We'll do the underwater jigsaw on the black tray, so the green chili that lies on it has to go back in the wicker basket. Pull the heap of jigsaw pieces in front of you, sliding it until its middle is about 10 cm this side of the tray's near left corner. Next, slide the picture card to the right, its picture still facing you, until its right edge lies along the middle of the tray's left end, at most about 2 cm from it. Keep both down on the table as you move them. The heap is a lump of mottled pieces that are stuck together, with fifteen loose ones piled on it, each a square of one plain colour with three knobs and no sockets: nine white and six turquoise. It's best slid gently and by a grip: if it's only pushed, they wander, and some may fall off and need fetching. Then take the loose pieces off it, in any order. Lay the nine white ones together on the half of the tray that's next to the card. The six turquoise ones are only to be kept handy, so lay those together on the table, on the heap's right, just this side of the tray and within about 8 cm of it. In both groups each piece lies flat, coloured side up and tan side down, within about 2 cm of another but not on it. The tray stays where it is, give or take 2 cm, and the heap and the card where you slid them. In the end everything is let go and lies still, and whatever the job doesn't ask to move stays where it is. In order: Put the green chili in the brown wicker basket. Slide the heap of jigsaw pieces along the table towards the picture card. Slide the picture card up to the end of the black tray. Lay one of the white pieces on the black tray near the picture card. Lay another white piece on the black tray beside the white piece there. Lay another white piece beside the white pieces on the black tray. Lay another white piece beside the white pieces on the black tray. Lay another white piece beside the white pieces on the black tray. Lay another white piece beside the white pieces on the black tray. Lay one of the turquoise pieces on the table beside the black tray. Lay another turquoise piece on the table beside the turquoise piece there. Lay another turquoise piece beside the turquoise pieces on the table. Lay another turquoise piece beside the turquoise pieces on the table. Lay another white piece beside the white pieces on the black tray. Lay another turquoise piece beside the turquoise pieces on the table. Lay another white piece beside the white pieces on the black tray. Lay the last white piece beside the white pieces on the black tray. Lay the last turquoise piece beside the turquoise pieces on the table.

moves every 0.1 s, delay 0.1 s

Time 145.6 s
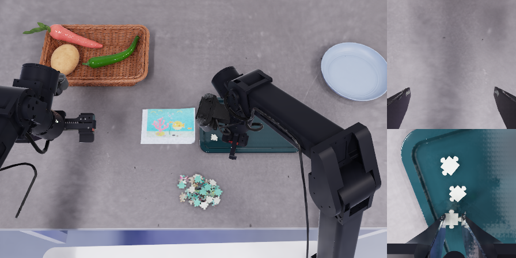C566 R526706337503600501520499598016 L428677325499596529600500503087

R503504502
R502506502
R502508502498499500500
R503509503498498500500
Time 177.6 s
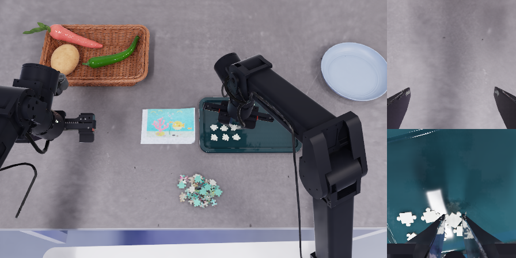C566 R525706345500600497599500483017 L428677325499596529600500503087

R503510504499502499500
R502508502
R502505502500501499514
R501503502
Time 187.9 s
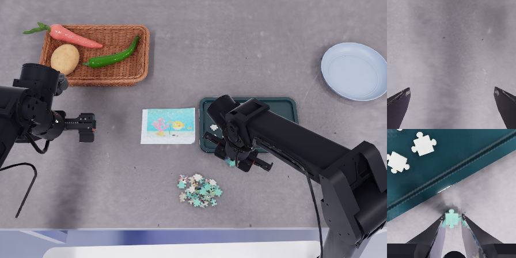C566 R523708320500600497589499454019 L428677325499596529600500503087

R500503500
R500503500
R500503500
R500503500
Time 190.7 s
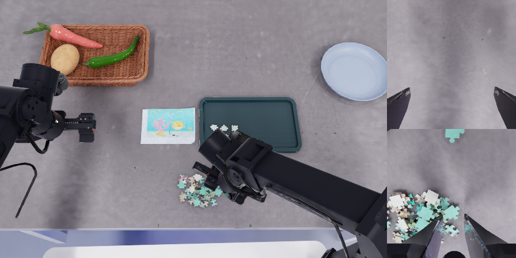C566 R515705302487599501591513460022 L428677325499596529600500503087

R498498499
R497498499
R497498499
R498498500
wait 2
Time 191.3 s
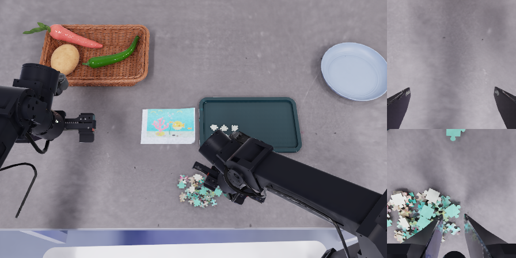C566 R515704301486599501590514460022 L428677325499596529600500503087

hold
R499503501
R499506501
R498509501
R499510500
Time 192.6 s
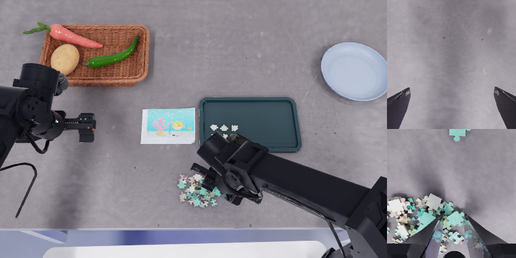C566 R514708302485599502590515460022 L428677325499596529600500503087

R501502499
R501502499
R501502499
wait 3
R500500500501500500495
R500500500501500500495
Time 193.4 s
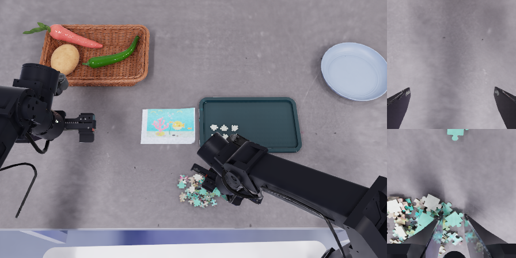C566 R514709302485599501590514460021 L428677325499596529600500503087

R500500501501500500495
R500499501501500500495
R501499501500500500495
hold
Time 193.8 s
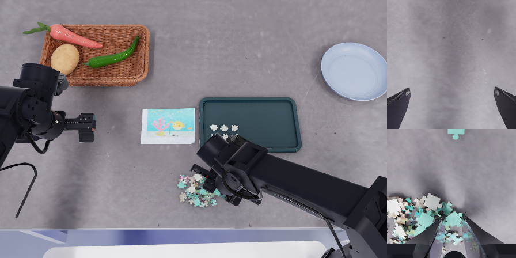C566 R514709302485599502590515460017 L428677325499596529600500503087

R501497500500500500509
R501494499
R501495500
R500497500
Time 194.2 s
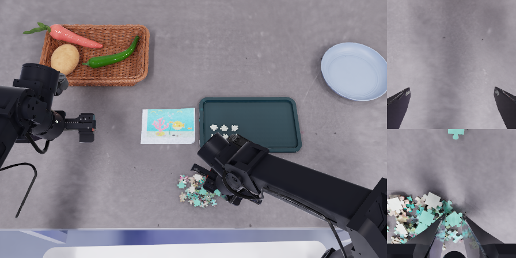C566 R514708301485599502590515460017 L428677325499596529600500503087

hold
hold
R501495501
R501491501
R502492502500496499500
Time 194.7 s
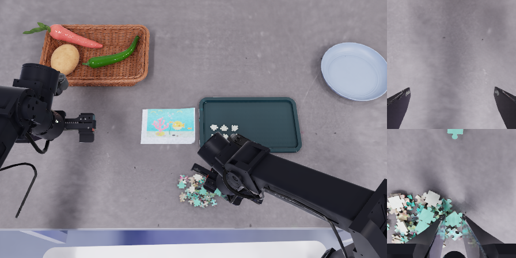C566 R514706301485599502590515460017 L428677325499596529600500503087

R504496503500492499500
R506497505500486498500
R507497506500482497500
R507498507500479496500
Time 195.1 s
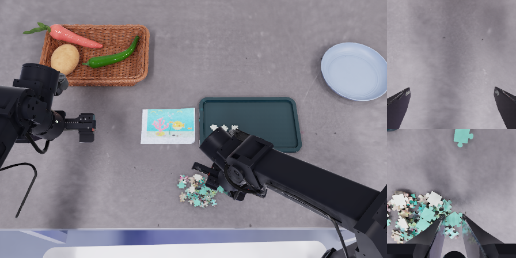C566 R515704303486599501594513470017 L428677325499596529600500503087

R507499508500478496500
R508500508500478496500
R508500509500478497500
R508501509500478497500
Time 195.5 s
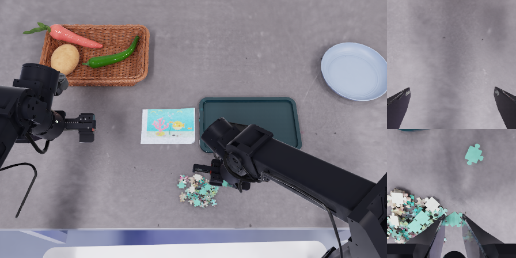C566 R518704307491600498600509499017 L428677325499596529600500503087

R508501509500478496500
R507503508500478496500
R507505508500478496500
R507506507500478497500
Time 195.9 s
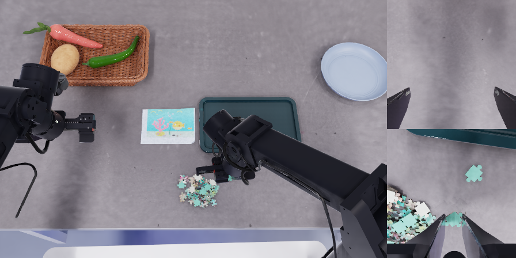C566 R521705310497600497597504525017 L428677325499596529600500503087

R507506507500480497500
R504504505500486498500
R502505504500489499500
R502505504500489499500
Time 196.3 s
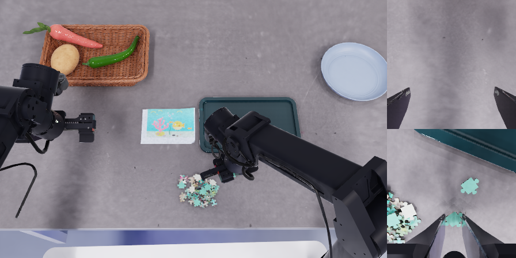C566 R523706312501600497590500543017 L428677325499596529600500503087

R502506505500488499500
R501507504500491500500
R500508503500495501500
R499506501499498501514
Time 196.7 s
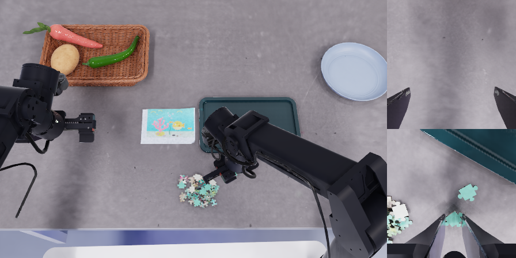C566 R524708313503600498585499553017 L428677325499596529600500503087

R499503500
R499501500499499501496
R499501500500499501495
R498501500500500501495
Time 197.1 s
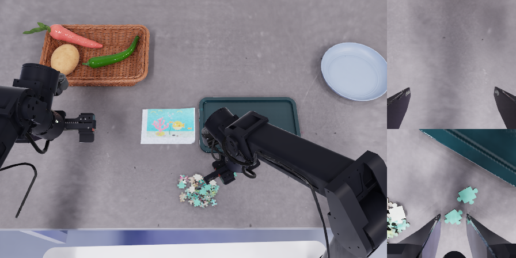C566 R524709313503600497585499553022 L428677325499596529600500503087

hold
hold
hold
hold
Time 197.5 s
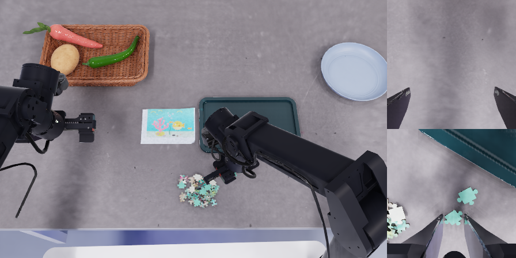C566 R524709313502600498585499553021 L428677325499596529600500503087

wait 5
R501496499
R501492500
R496490499500496499500
R492490498500492499500
R486492496501485499500
R481494495501480498500
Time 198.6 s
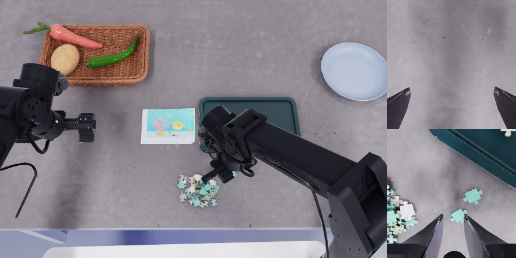C566 R521706313502600498581499558021 L428677325499596529600500503087

R478496495502478497500
R478497496502478497500
R478498496502478497500
R478498496502478497500
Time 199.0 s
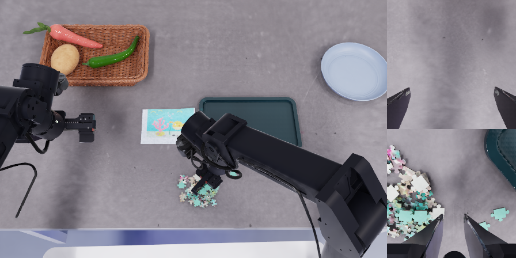C566 R511705310504600501560496580021 L428677325499596529600500503087

R478499495502478497500
R478498496502478498500
R477499496502478498500
R479498496502480498500
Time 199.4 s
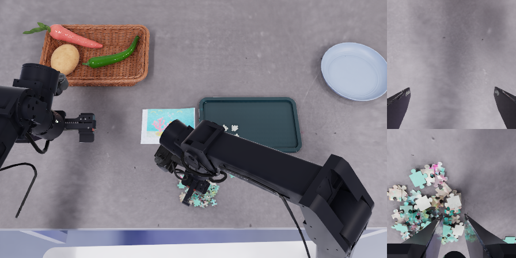C566 R502705308505600505536493593021 L428677325499596529600500503087

R487499497501486498500
R490499498501488498500
R490499498501489498500
R490499498501490498500
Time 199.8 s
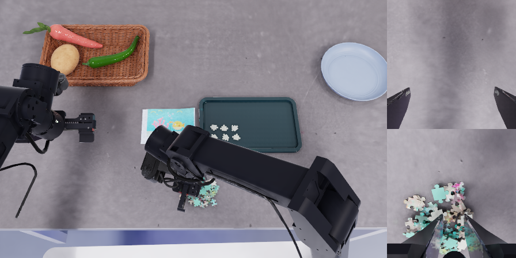C566 R497704307506599508519491598021 L428677325499596529600500503087

R491499497501491499500
R494499499501493499500
R494499499501493499500
R493499499500493499500
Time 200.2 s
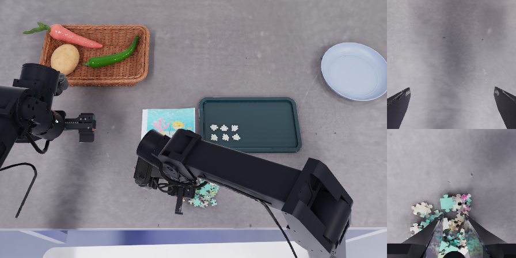C566 R495704306506599509510490599021 L428677325499596529600500503087

R493500498500493498500
R495500499500495499500
hold
hold
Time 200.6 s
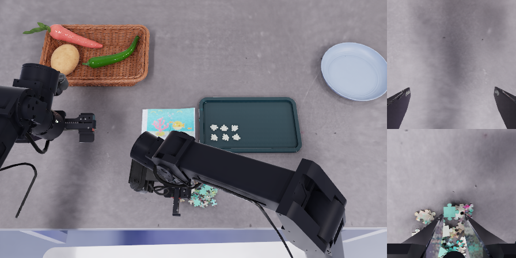C566 R492704306505599510503490599021 L428677325499596529600500503087

hold
hold
hold
hold
R501504500
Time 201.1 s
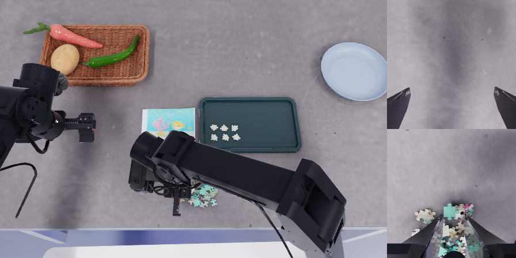C566 R492704306506599510503490599021 L428677325499596529600500503087

R501507499500500499500
R501509499
R501509500501499499500
R500506500
R500505500
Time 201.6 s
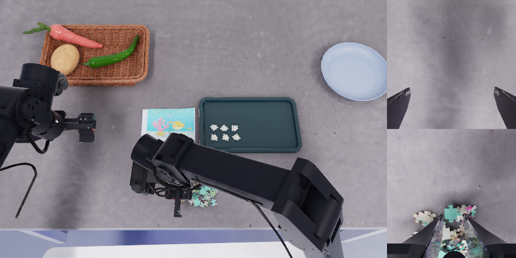C566 R493707306507599510502489599021 L428677325499596529600500503087

R499505500
R499505500
R500503500
hold
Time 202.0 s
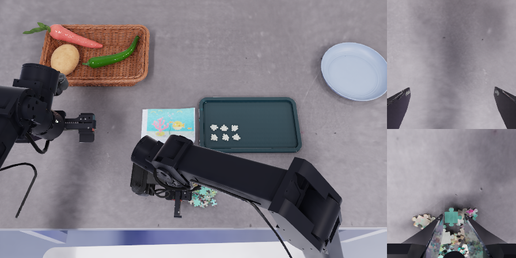C566 R493708306507599511502489599021 L428677325499596529600500503087

R500502500
hold
hold
hold
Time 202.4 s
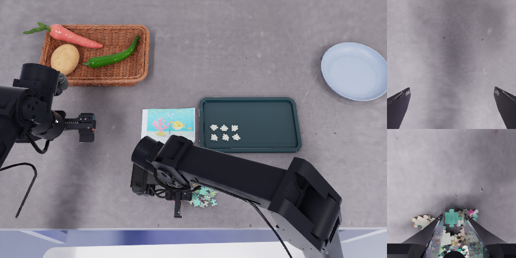C566 R493709306507599511502489599021 L428677325499596529600500503087

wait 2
R500500500500500500495
R500500500500500500495
R500500499500500500495
R500500499500500500495
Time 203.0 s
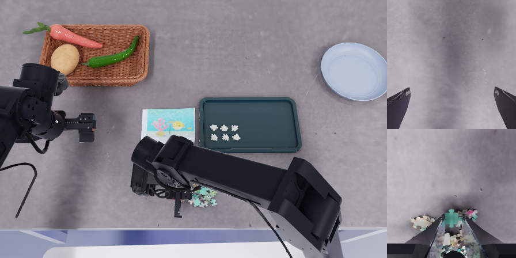C566 R493709306507599511502489599017 L428677325499596529600500503087

R500500499500500500495
hold
R500497499499500500509
R500494498
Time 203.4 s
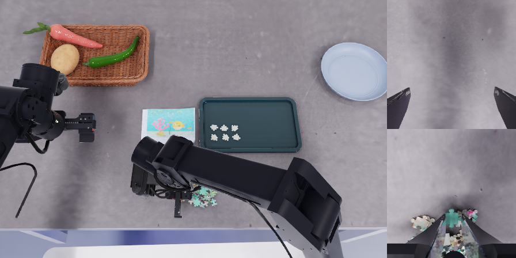C566 R493709306507599511502488599016 L428677325499596529600500503087

R499494499
R499495500
R499496501
R499497500
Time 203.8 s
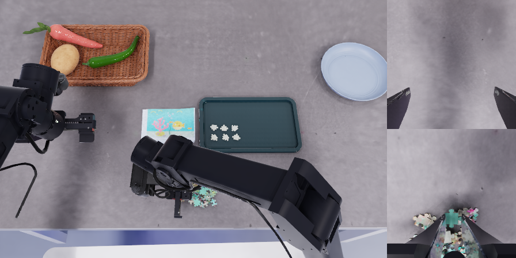C566 R493708306508599511501489599016 L428677325499596529600500503087

R499497500
R499497501
R499498501
hold
hold
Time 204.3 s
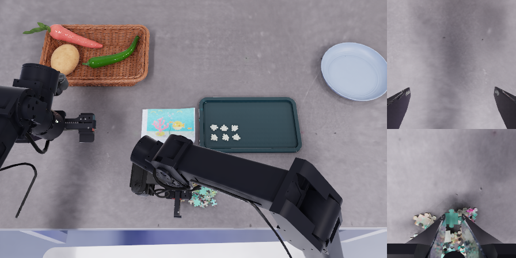C566 R492707306507599511501489599016 L428677325499596529600500503087

hold
R500496499
R499492499
R509492503500502501500
R518494506499504501500
R529498510498506500500
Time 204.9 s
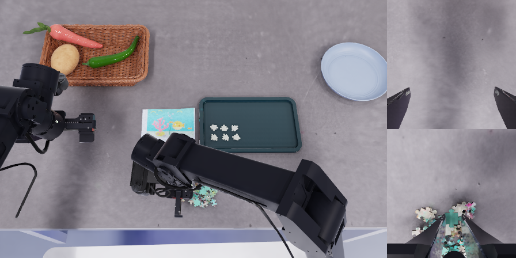C566 R495704306506599510504490599016 L428677325499596529600500503087

R535500513497506500500
R532501511497505501500
R531500512498505502500
R532501512498505502500
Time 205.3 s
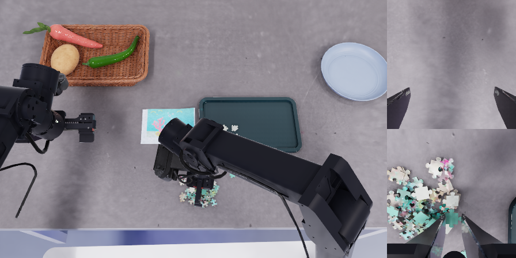C566 R508704311507600506512493599016 L428677325499596529600500503087

R530501511498505501500
R531502512498505501500
R530502511498505502500
R529503510498505502500
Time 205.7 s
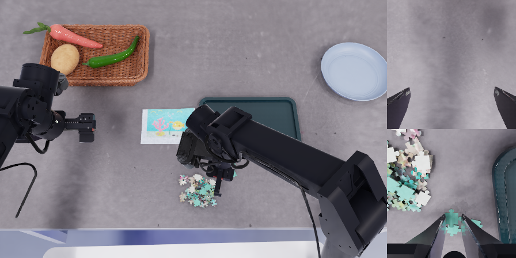C566 R520704316506600502520496598016 L428677325499596529600500503087

R517502506
R512505504499501501500
R512507504499501501500
R514507505498502501500
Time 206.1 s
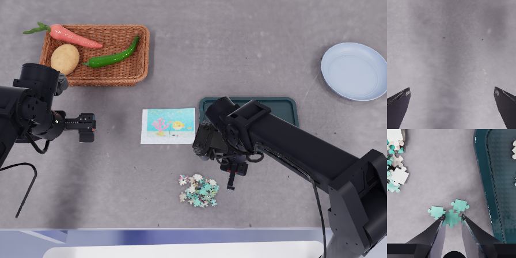C566 R526705318505600501523498597016 L428677325499596529600500503087

R511506505
R508506503499501501500
R507507501
R507506502499502500500
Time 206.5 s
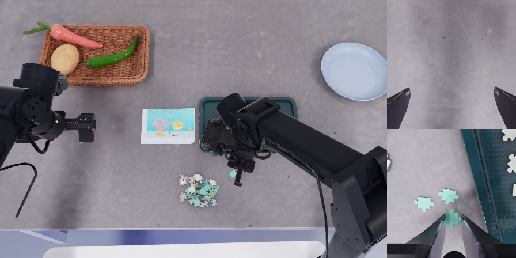C566 R530706320504600500526499597016 L428677325499596529600500503087

R505507502
R504509501
R503508500
R501505500499500500514
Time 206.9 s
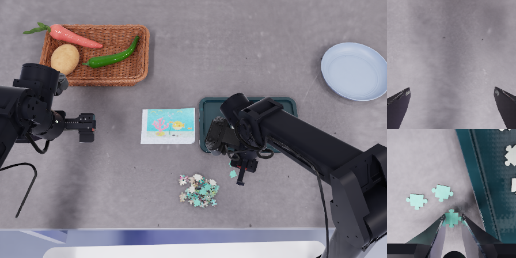C566 R532708321504600499527500596016 L428677325499596529600500503087

R500503500
R500503499499500500496
R500502500500500501495
hold
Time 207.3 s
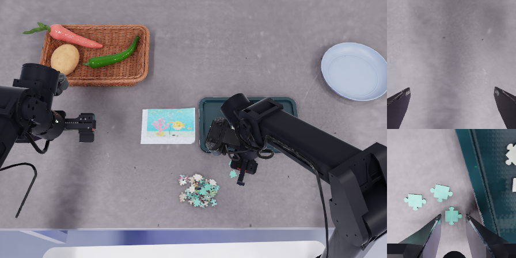C566 R532709321504600499527500596023 L428677325499596529600500503087

hold
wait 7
R500496500
R500492500
R493489494501502502500
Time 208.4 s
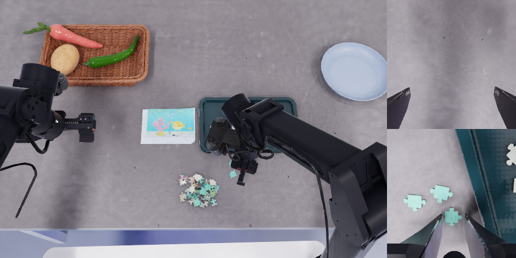C566 R532709321503600499527500596023 L428677325499596529600500503087

R486487487503504504500
R477490479504506507500
R472494476505507509500
R472496479506508509500
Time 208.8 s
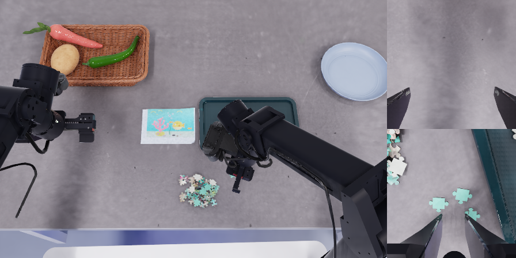C566 R527705315498600502531499595023 L428677325499596529600500503087

R472496479506508509500
R470496478507509509500
R471496479506509509500
R473496483506509508500
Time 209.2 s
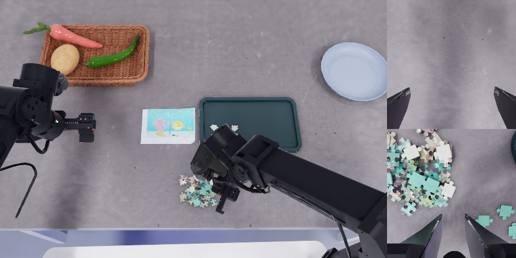C566 R517705304487599509538497592023 L428677325499596529600500503087

R477496486506508507500
R481496488506507506500
R484497491506506505500
R487497495505506504500
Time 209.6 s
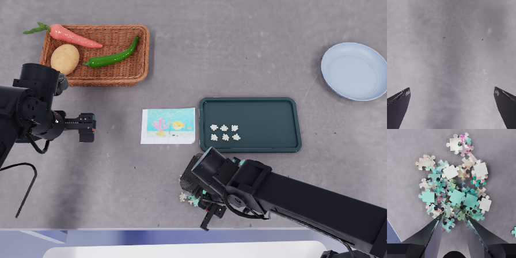C566 R509704296479597516546496589023 L428677325499596529600500503087

R489497497504505504500
R491496498504504503500
R492497498504503503500
R493497499504503502500
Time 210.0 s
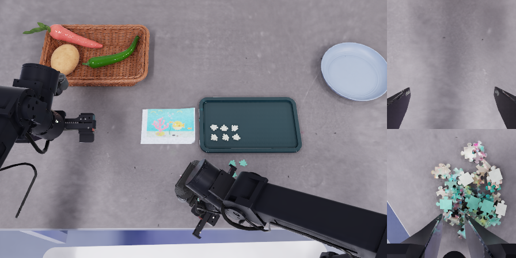C566 R506704294477596518549496587023 L428677325499596529600500503087

R493497499503503502500
R493497499503503502500
R494497500503503502500
R497497502503503502500
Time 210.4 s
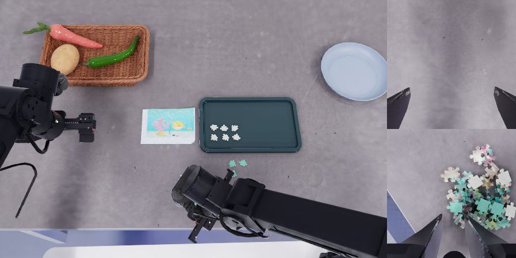C566 R504704292475595519550496586023 L428677325499596529600500503087

R498497504503502501500
R499497504503501501500
R499497504
R499497504
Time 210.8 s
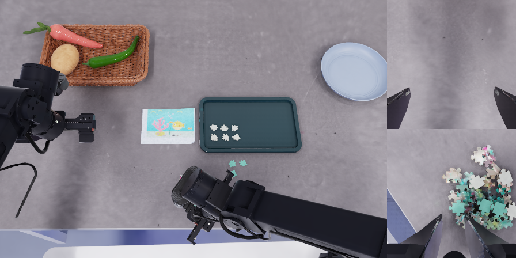C566 R503704291474595520551496586023 L428677325499596529600500503087

R499498503
R499499501
hold
hold
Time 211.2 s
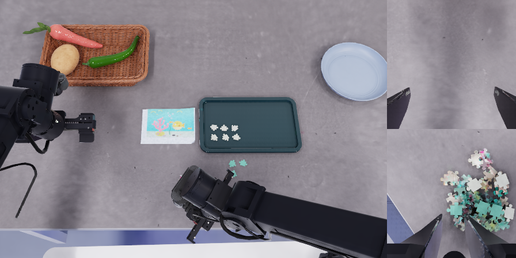C566 R503703292474594522552494585023 L428677325499596529600500503087

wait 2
R499503502
R499506502
R498508502
R498509502499500499500
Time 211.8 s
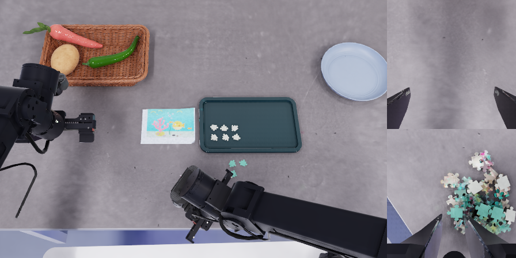C566 R503705292474594522552494585023 L428677325499596529600500503087

R498506502
R498505502
R497504502
R498503502
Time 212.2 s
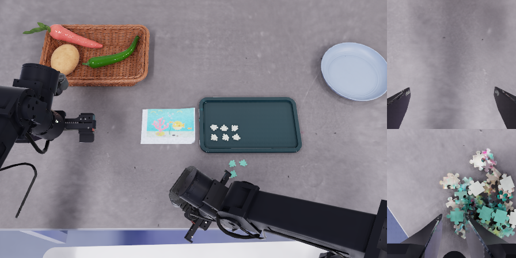C566 R502707293475594522552494585023 L428677325499596529600500503087

R499501501
R499501500
hold
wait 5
R500500500500500500495
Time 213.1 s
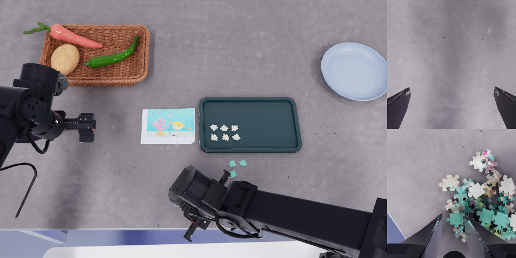C566 R502708293475594522552494585023 L428677325499596529600500503087

R500500500500500500495
R500500501500500500495
R500500501500500500495
R500500500500500500495
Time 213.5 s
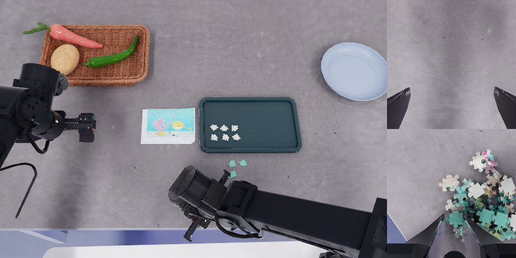C566 R502708293475594522552494585017 L428677325499596529600500503087

R500500500500500500495
hold
hold
R500497499500500500509
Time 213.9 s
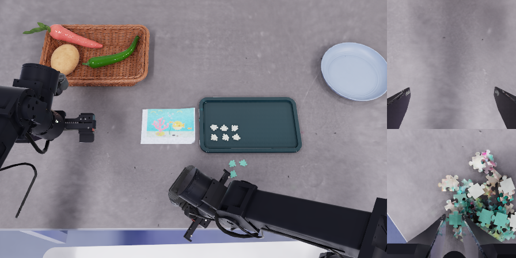C566 R502708293475594522552494585016 L428677325499596529600500503087

R501494498
R502495498
R502498499
R502500499
